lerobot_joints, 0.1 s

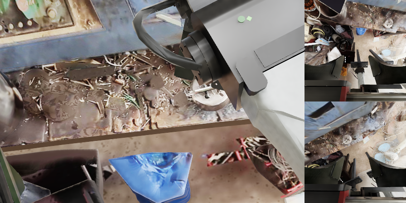R joints 11 94 99 -72 19 40, 348 -119 220, 41 -25 -87, -54 -84 -1, 87. L joints 11 84 110 -86 6 10, 274 189 307, 50 -2 -87, -3 -100 0, 87. Camera 140 -43 714, 39 8 -92, -24 -95 -18
{"right_j1.pos": 11.1, "right_j2.pos": 94.4, "right_j3.pos": 98.6, "right_j4.pos": -71.8, "right_j5.pos": 19.2, "right_j6.pos": 40.2, "right_grip.pos": 100, "left_j1.pos": 10.8, "left_j2.pos": 84.3, "left_j3.pos": 109.8, "left_j4.pos": -86.3, "left_j5.pos": 6.3, "left_j6.pos": 10.4, "left_grip.pos": 100}

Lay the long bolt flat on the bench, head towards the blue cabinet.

{"right_j1.pos": 17.5, "right_j2.pos": 99.1, "right_j3.pos": 95.7, "right_j4.pos": -67.6, "right_j5.pos": 32.8, "right_j6.pos": 69.5, "right_grip.pos": 100, "left_j1.pos": 10.8, "left_j2.pos": 84.3, "left_j3.pos": 109.8, "left_j4.pos": -86.3, "left_j5.pos": 6.3, "left_j6.pos": 10.4, "left_grip.pos": 100}
